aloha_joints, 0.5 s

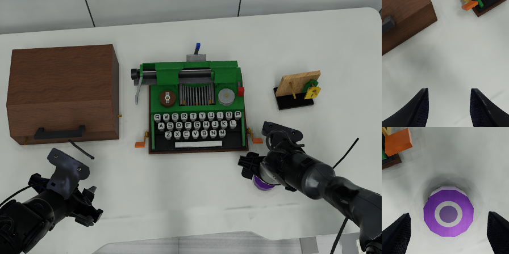R joints 31 94 -42 -14 38 62, 253 -204 56, 16 -7 -98, -37 -93 0, 69. L joints -31 66 -31 10 30 -6, 229 185 140, 46 -19 -86, -53 -84 -9, 36. Camera 23 -17 946, 37 -2 -93, -7 -100 0
[-0.537, 1.147, -0.539, 0.174, 0.526, -0.108, 0.36, 0.546, 1.637, -0.742, -0.252, 0.662, 1.080, 0.69]

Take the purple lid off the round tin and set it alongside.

[-0.537, 1.147, -0.539, 0.174, 0.526, -0.108, 0.36, 0.537, 1.687, -0.707, -0.270, 0.575, 1.110, 0.69]
